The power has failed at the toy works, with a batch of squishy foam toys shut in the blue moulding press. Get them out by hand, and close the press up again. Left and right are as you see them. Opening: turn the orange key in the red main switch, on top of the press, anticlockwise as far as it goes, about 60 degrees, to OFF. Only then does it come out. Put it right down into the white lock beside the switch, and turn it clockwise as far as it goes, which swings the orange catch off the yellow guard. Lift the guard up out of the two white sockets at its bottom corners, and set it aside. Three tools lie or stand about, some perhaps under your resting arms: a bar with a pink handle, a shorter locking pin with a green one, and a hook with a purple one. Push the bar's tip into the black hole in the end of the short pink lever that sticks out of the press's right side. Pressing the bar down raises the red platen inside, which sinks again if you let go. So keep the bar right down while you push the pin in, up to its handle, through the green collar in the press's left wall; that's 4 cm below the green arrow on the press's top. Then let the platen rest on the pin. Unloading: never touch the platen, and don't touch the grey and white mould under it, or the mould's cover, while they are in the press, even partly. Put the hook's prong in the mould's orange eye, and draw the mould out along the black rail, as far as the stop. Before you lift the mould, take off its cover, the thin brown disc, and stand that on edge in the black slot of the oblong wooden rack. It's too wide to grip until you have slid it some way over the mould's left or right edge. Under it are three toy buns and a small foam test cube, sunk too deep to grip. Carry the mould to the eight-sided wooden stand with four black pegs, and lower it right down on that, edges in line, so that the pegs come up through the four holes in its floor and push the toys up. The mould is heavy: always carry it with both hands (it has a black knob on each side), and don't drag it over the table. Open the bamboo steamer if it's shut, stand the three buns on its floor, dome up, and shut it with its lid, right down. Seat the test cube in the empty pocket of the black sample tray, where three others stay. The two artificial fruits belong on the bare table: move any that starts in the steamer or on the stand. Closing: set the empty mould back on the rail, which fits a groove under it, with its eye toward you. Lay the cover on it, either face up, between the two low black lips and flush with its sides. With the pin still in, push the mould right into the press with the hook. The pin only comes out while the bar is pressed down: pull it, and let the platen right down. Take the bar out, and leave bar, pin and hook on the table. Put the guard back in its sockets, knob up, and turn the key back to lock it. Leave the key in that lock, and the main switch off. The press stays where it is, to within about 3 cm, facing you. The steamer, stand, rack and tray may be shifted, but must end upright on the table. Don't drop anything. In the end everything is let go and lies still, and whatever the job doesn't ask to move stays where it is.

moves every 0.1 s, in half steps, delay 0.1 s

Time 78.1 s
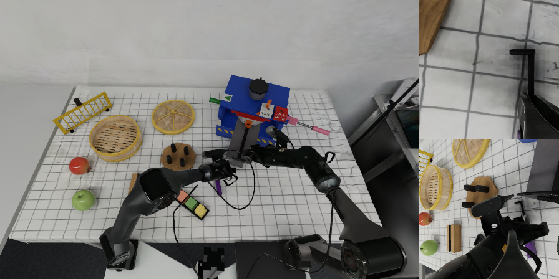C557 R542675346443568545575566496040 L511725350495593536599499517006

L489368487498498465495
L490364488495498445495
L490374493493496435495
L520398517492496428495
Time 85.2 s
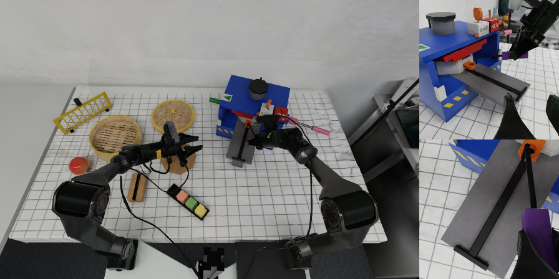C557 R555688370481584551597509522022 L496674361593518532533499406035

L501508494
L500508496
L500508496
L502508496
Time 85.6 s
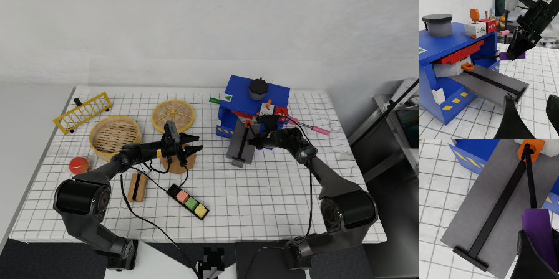C557 R555688370481584550597509521022 L496675361593518531532500405035

L501506498
L501504498
hold
hold
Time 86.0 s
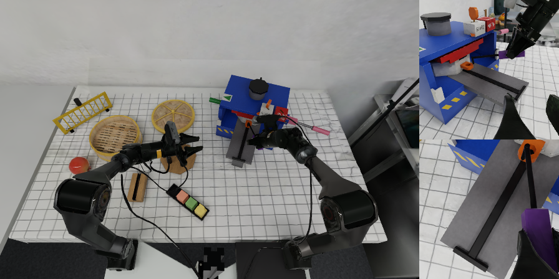C557 R555688370481584551597509521022 L496675361593519531531500405035

hold
R505500512
R510500523
R509514525
R508526520
R503540511
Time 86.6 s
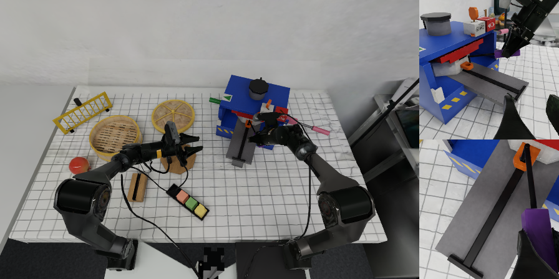C557 R557690374481584551597509521022 L496675361593519531531500405035

R502544505
R501534498
R503522495
R498514483
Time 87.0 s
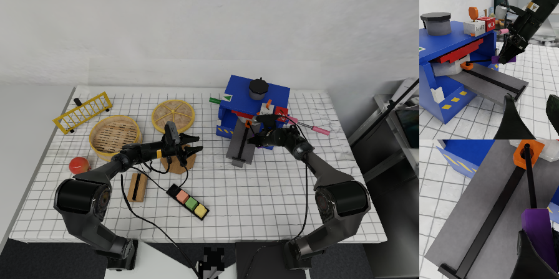C557 R557694375481584551597509522022 L496675361593519531531500405035

R495514470
R490514459
R485508451
R481508441
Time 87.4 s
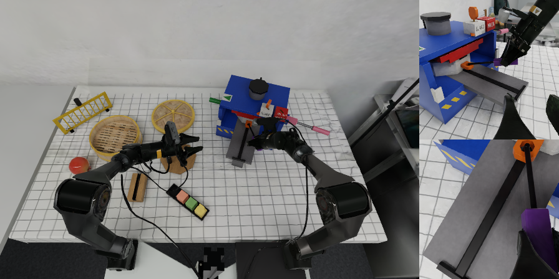C557 R556696372481583553598511519022 L496675361593519531531500405035

R480508431497496496490
R476510424495494497490
R476510420495494497490
R475510417495494497490
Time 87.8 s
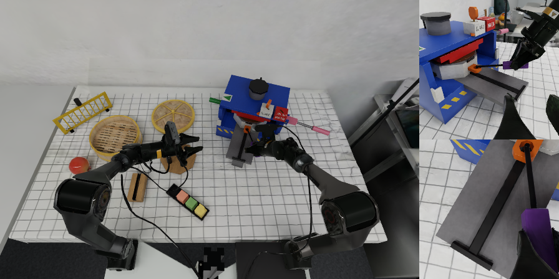C557 R553696363480583553598511519022 L496675361593519531531500405035

R477510418496496495490
R477510418496496495490
R479508419496496495490
R481508420496496495490
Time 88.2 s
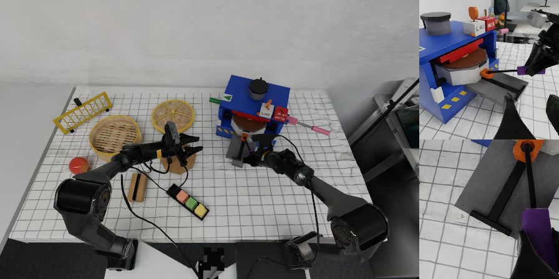C557 R549696353480583553598511519022 L496675361593519531531500405035

R482510418496496495490
R483510419496496495490
R483510419496496495490
R485510425496496495490
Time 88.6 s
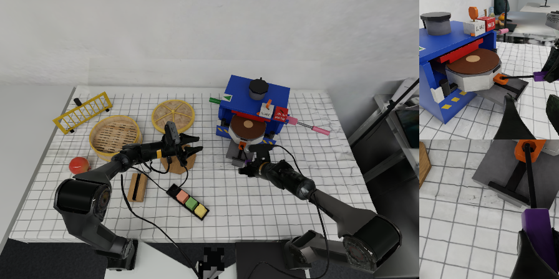C557 R545696343480583552597511519022 L496675361593519531531500405035

R488510428497496494490
R490510436497496494490
R492508442498496495490
R495508445498496495490
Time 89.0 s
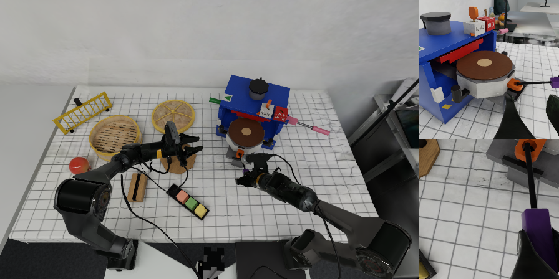C557 R543696334480583552598511519022 L496675361593519531531500405035

R494508447498496495490
R500508462498496495490
R504508475
R506508485
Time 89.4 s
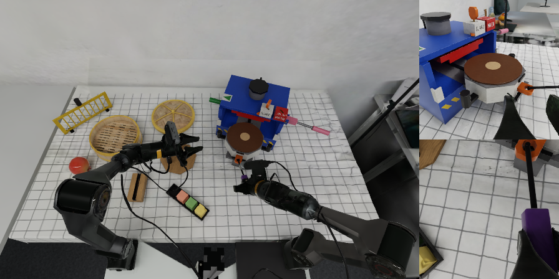C557 R541696329481583552598511519022 L496675361593519531531500405035

R507508486
R507506486
R507506486
R505506487
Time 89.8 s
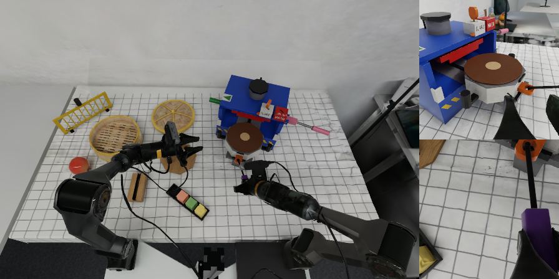C557 R541696329481583552597510520022 L496675361593519531531500405035

R505506487
R504506488
R504506488
R504506488
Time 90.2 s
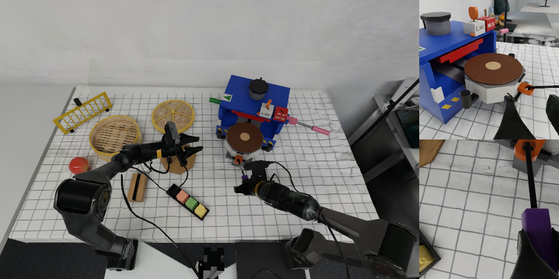C557 R542696329481583552597509520022 L496675361593519531531500405035

R504506488
R504506488
R504506488
R504506488
R504506488
R503506490
R502506488
R505498498 L505486507521502507491
R511492510499498497490 L512474515544506516491
R509472505513500493490 L518460523563508522495
R505452498528502490490 L522452527575510525500
R495436479534504491490 L522462527581510526500
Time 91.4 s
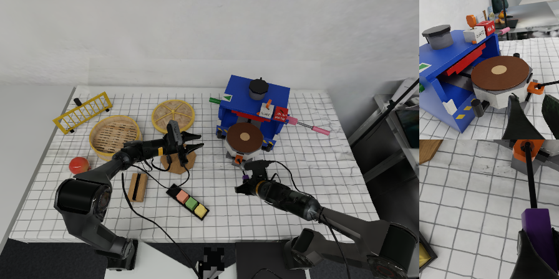C557 R543694328484582556597504522022 L499671364593519532526528408027

R490430463534502491490 L522474527583510527500
R539454473523514494490 L522502527583510527500
R592474492516526499490 L524522533579508526500
R632496519509532500490 L524548535579508526500
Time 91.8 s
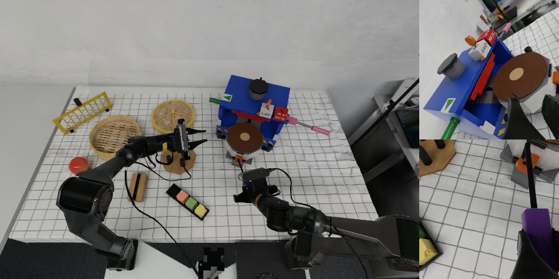C557 R544686322485573567598500522022 L503669367593519532510570429027

R646508536505532498490 L524562537579508526500
R633512540505528496490 L523582534580508524500
R606514535504520500490 L524594533578508523500
R584516535504514500490 L523588525570508521500
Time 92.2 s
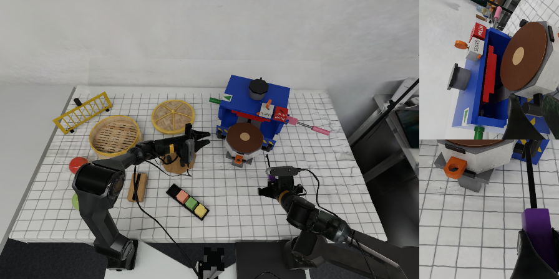C557 R569689328500572569600498502022 L507684371592518535492595471027

R573516538504510500490 L520578522561506516500
R571526546504510500490 L513544514538504509500
R573534554506510501490 L507514508521502502500
R569554570506512501490 L504494505508500497500
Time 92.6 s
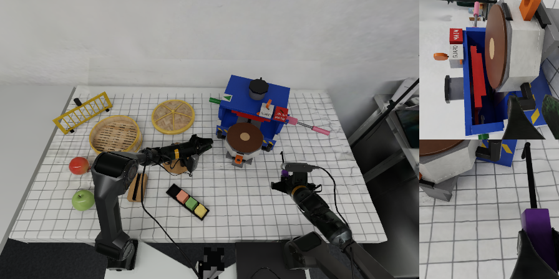C557 R581694334504571570600499495022 L509693372592518535484598491027

R566574582504512500490 L504488505
R549568575505510503490 L504490505
R535556563506506501490 L504492505
R529558560505504498490 L505492503
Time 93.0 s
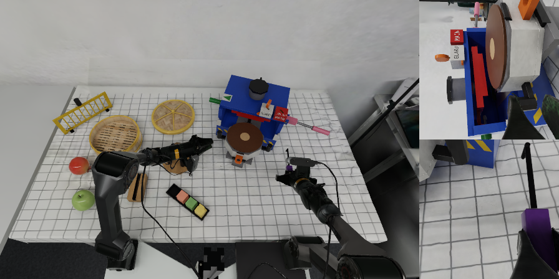C557 R587705344506572569600501491022 L509692372592517536485599492027

R529566565505504498490 L504494502
R529572558505508498490 L502496501
R527572548505508498490
R519560533505504498490
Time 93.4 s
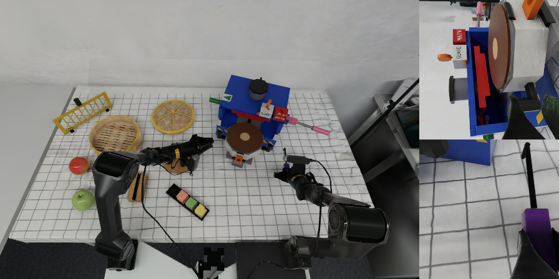C557 R589718352506572569600500491022 L509691373592516536486599492027

R516552522507504499490
R513530514506504501490
R511514506
R511506501
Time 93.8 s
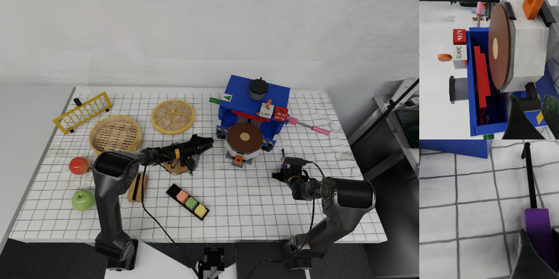C557 R590724355506570571600500491022 L509691373592516536486599492027

R510506498
R508506497
R508506497
R506506497
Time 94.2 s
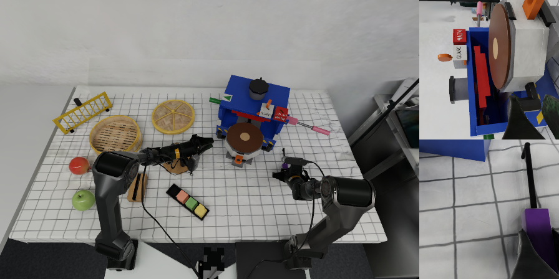C557 R591724355507570571599500490022 L509691373592516536486599492027

R504506497
R500506496
R500506496
R500506496
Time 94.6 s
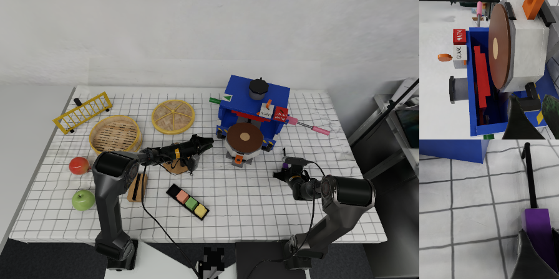C557 R592724355507569572599501490022 L509691373592516536486599492027

R500506496
R500504496
R500504496
R500504496
R500504496
R500504496
R500504496498500499523
R500504496498500499523
R501502498498500499518
R500490509
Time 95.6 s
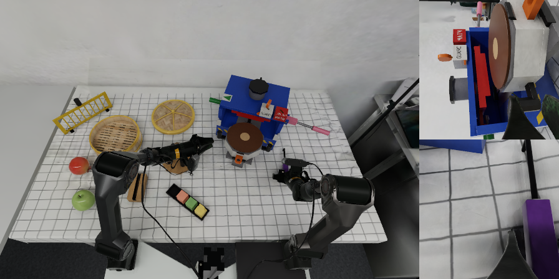C557 R591726354507571570599501490043 L509691373592516536486599492027

R496460487
R492428464502498496500
R473390482498478486500
R454370510496458473500
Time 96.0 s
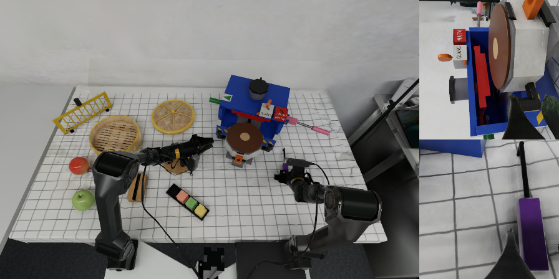C557 R590717349507572569600499491043 L509691373592516536486599492027

R440356541491442466500
R434346558486432461500
R430354561480428465500
R429366558475428469500
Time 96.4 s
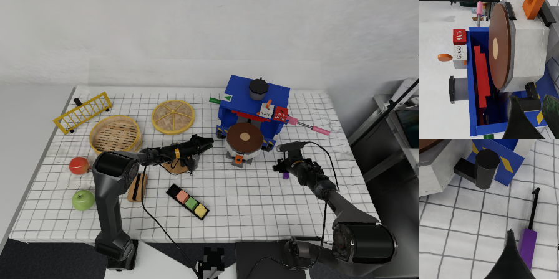C557 R581695358498578563594481527043 L509691373592516536486599492027

R428400555475428471500
R429436553474428473500
R437490546478436477500
R447530540483446485500
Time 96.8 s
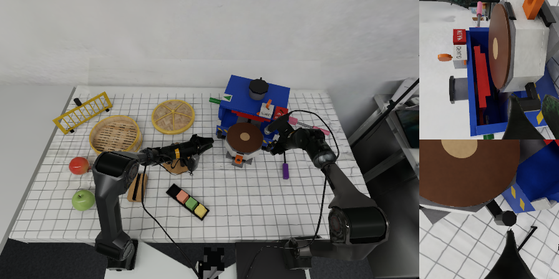C557 R572683368489588547573475564043 L509691373592516536486599492027

R466530525493466492500
R478510516499482497500
R487488511504494500500
R490482511506498501500
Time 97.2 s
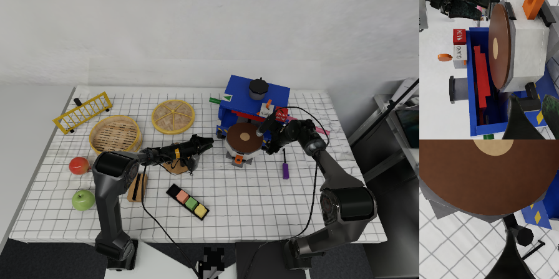C557 R569689370486591539562477575043 L509691373592516536486599492027

R490484511505498503500
R491484509505498503500
R492486507
R495492504
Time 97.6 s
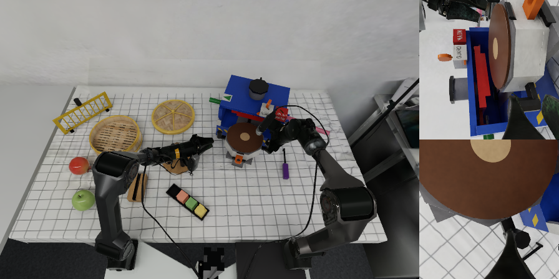C557 R568688371485590540562477575043 L509691373592516536486599492027

R496494503
R499496502
hold
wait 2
R499510502501500498460
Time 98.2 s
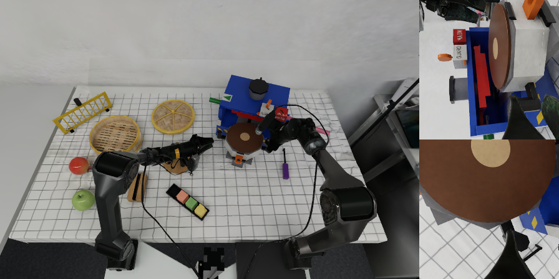C557 R567687371485590541562476575043 L509691373592516536486599492027

R497522501501500498460
R496532503502500501472
R499542502500500500492
R499534502
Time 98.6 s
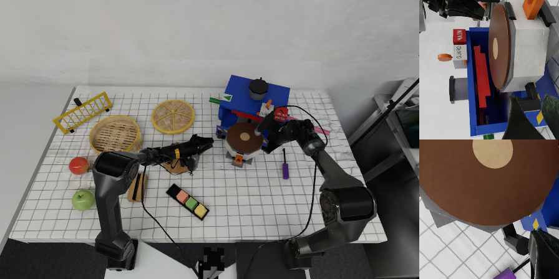C557 R567690371485590542562476575000 L509691373592516536486599492027

R500524500
R500514500
R501512498
R501512498
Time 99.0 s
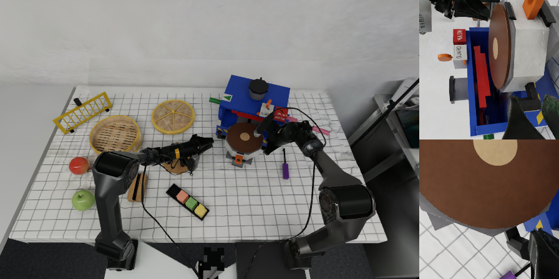C557 R567691372485589542562475575000 L509691373592516536486599492027

R501512498
R501510498
R500506500
hold
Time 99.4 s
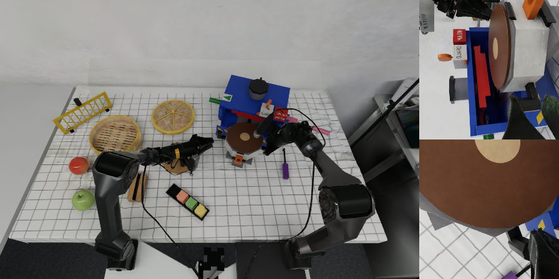C557 R567693371485590541562476575000 L509691373592516536486599492027

hold
R489500503
R481498506
R473498508
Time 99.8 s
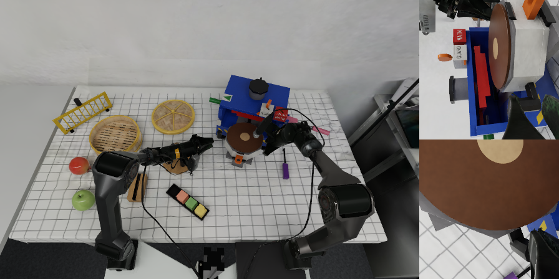C557 R565693371484590540561477576000 L509691373592516536486599492027

R473496513
R467496516
R457494518
R445490519
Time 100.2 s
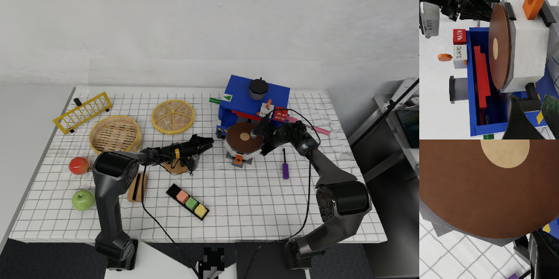C557 R565694372489591539562476575000 L509691373592516536486599492027

R433488521506498505500
R422486525507496508500
R410486530508496511500
R411486528510494512500
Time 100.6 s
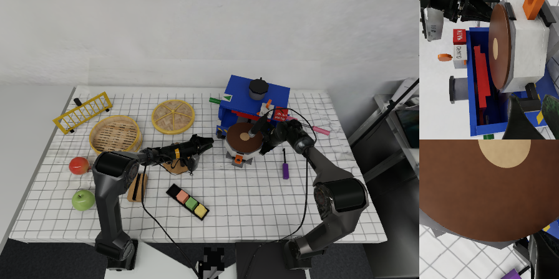C557 R565695372493593536562475574000 L509691373592516536486599492027

R412484526512492515500
R412484526516490517500
R411484528516490517500
R412484526516490517500
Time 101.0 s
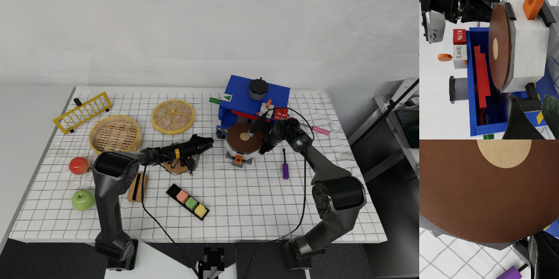C557 R565695372495593536562475574000 L509691373592516536486599492027

R412484526515490519500
R412484526515492519500
R411484528515490519500
R412484526515492519500
R412484526515490519500
R412484526515490519500
R412484526515490519500
R412484526515492519500
R500500500500500500500
hold
R490500502
R490500502
R504484497
R517468493
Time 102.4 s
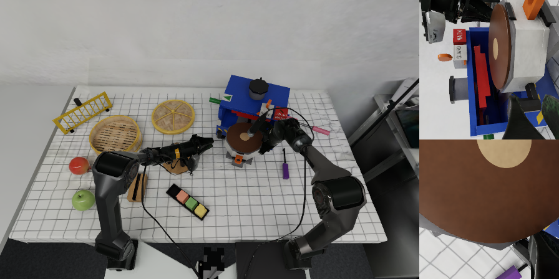C557 R565695372495593536562475574000 L509691373592516536486599492027

R515470492
R512472495
R507480499
R507482499
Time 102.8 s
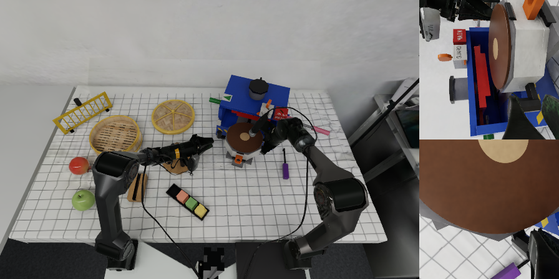C557 R566693371494593535562476575000 L509691373592516536486599492027

R507482499
R507482499
R504486500
R502492501
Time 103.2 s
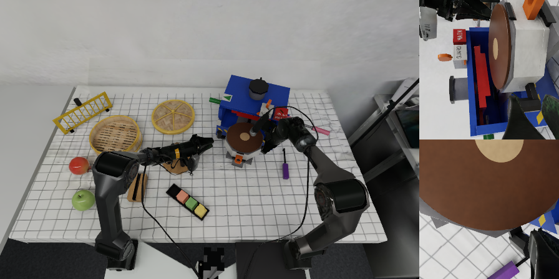C557 R566691371494593536562476574000 L509691373592516536486599492027

hold
hold
hold
R500480500502500501500
R501462498503500504500
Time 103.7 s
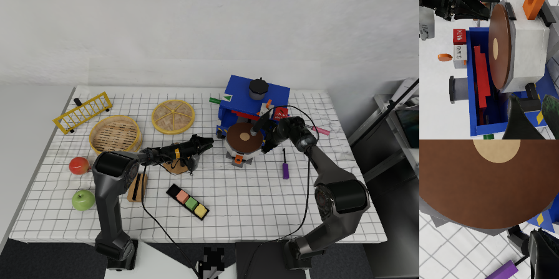C557 R566691371494593536562476574000 L509691373592516536486599492027

R500476500509496509500
R500500500512492515500
R497528501510492512500
R496544503505496507500
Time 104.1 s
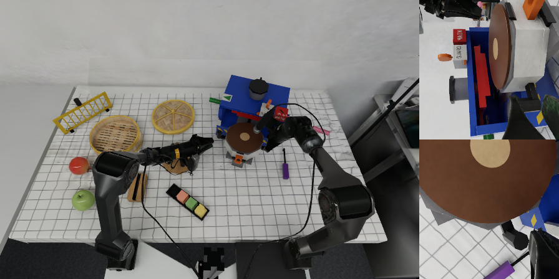C557 R567688371487591540562476575000 L509691373592516536486599492027

R496532503
R498520504
R501514503
R501512503
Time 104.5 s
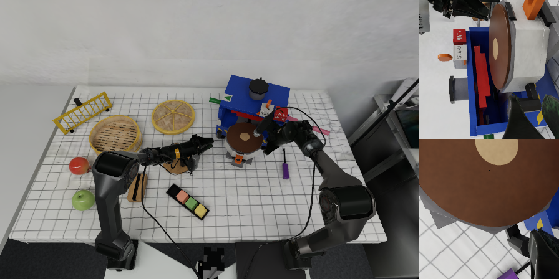C557 R566690371485590541562476575000 L509691373592516536486599492027

R499514502
R499514502
R500512500
R500510500
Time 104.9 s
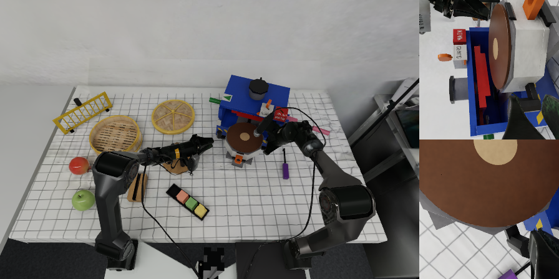C557 R567691371485590541562476575000 L509691373592516536486599492027

R500506500
hold
hold
hold
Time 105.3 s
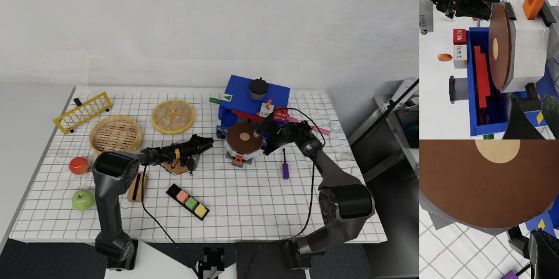C557 R567692371485590541562476575000 L509691373592516536486599492027

R489500503
R480500508
R472500510
R468496513
R468492515
R463496515
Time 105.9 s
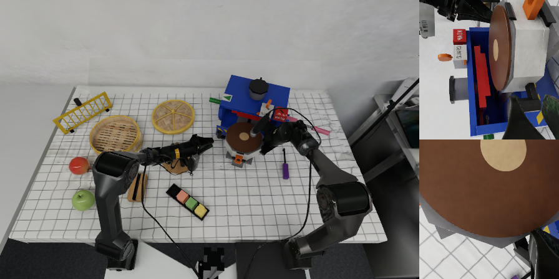C557 R563692373485590541562476575000 L509691373592516536486599492027

R459500515
R457502514
R460504513
R460504511
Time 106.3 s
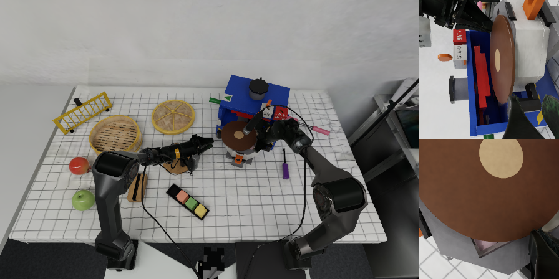C557 R555692375485589542562476574000 L509691373592516536486599492027

R474504507
R487506500
R495506497
R497506496
